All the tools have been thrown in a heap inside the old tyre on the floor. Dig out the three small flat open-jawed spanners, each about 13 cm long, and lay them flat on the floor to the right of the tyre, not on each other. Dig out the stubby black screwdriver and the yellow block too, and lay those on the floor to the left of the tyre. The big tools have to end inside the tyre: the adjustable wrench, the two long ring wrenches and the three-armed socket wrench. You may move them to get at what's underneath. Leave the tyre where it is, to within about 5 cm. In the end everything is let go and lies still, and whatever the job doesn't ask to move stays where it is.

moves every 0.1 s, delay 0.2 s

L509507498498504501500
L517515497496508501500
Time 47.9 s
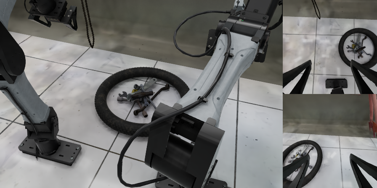C541 R567582397521553582597501475098 L436584434513587547596501471098

L526523495494512502489
L530527495493515503489
L529525496494515504495
L529526496494515505493
L530527496495516505493
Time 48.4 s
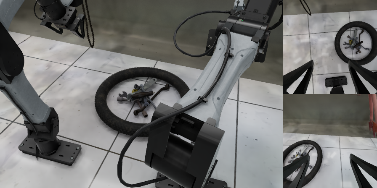C541 R567582397521553582597501475098 L446592432518591537590499457088

L528526496495515505500
L528527496495515505492
L529528496495516506492
L527526496495515506500
L528527495495516506493
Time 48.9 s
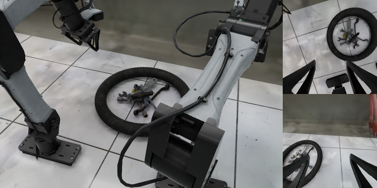C541 R567582397521553582597501475098 L459602430520595525579499439074

L529528495495516506493
L528527495496516506500
L528528495496516507492
L529528495496516507492
L527527496497515507500
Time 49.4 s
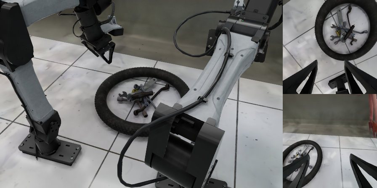C541 R567582397521553582597501475098 L471613427517598513565499424063

L528527496497516507493
L529527496497517507493
L529524497498516507500
L531523499499516506493
L533520502501516505493
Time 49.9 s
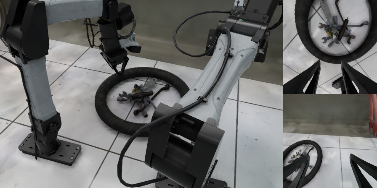C541 R567582397521553582597501475098 L482627423507600501547497412053

L533519502501516504500
L523511503502512503500
L519510504502510501500
L518508505503508500500
L518510505503508500500
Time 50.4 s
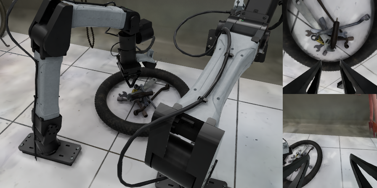C541 R567582397521553582597501475098 L492635422500600497531497405046

L516511503502507500500
L514508504502506500500
L513506504502505500500
L513504504502505499500
L513504504502505499500
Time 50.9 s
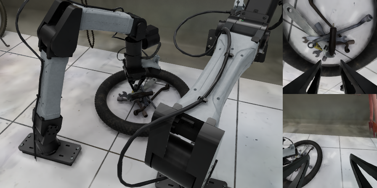C541 R567582397521553582597501475098 L496641421498600497525498403046

L512503504502505499500
L513504504502505499500
L511502504502504499500
L509500504502503499500
L508498505503502498500
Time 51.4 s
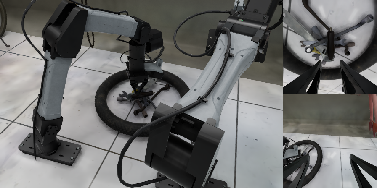C541 R567582397521553582597501475098 L498643421497600497521498402046

L508497506503502498500
L507497505502502498500
L505498503
L503499502
hold
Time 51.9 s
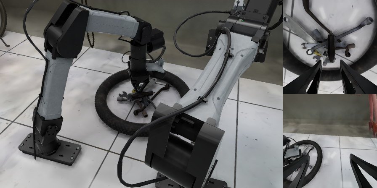C541 R567582397521553582597501475098 L500643422498600499519499402046

hold
hold
hold
L502507499
L504512498500501500500
L502513496
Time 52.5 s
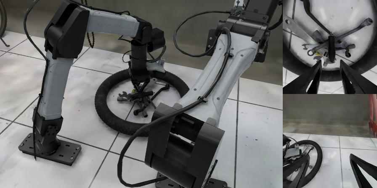C541 R567582397521553582597501475098 L501643423500600500519500402046

L497516494498501503500
L494516495498500503500
L492517494498500503500
L491515493498500503500
L491514493498500503500
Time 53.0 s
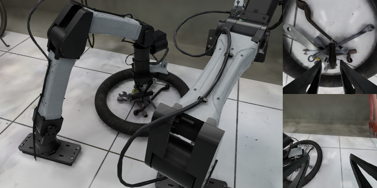C541 R567582397521553582597501475098 L503646423501600501517501402046

L492514494498500503500
L491515494497500503500
L491515494497500504500
L491513493497500504500
L491511494498500503500
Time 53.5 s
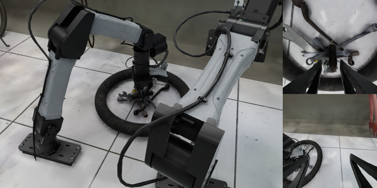C541 R567582397521553582597501475098 L503649423501600501517501401046

L492509494498499503500
L491507493498500503500
L492507494498500503500
L491507494498499503500
L493505495
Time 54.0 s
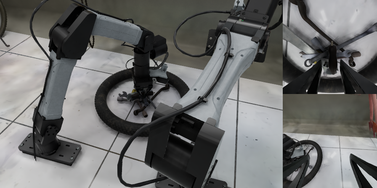C541 R567582397521553582597501475098 L503650423500600501517501401046

L496502497
L498500499
hold
L499499499500500500495
L500499499500500500495
L500499500500500500492
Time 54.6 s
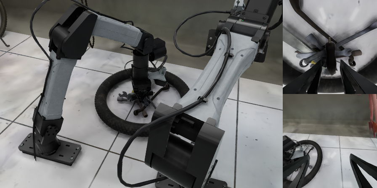C541 R567582397521553582597501475098 L501652422498600500517500401044

L500499500500500499492
L500499500500500499492
L500498500500500499492
L501498501500500499492
L501497501500500499492
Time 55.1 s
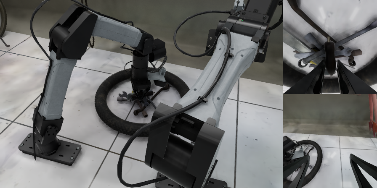C541 R567582397521553582597501475098 L501652421498600499517500401029

L501497501500500499492
L501498501500500499492
L501498501501500499495
L501497501501500499495
L501485501500500500506
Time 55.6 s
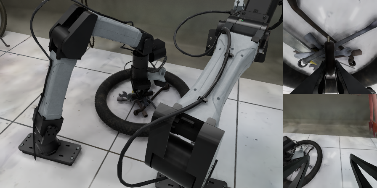C541 R567582397521553582597501475098 L501652421498600499517500401023

L501472501
L504456503
L509446507504500495500
L509457507504500495500
L509472507504500495500
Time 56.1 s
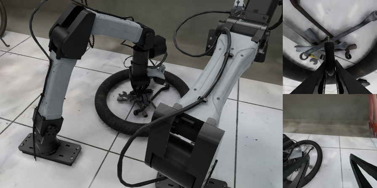C541 R567582397521553582597501475098 L499644420494600496517497401023

L505487504503500497500
L503493502
L502493502
L502493502
L502493502
L503493502
L502494502
L501496501
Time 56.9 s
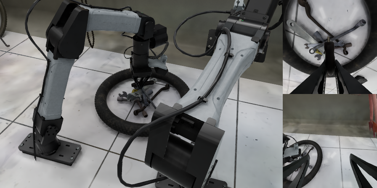C541 R567582397521553582597501475098 L501638422498600499517500401023

hold
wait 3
L488501507499495500500
L476501513499490501500
L465501518499486501500
L457504520499483502500
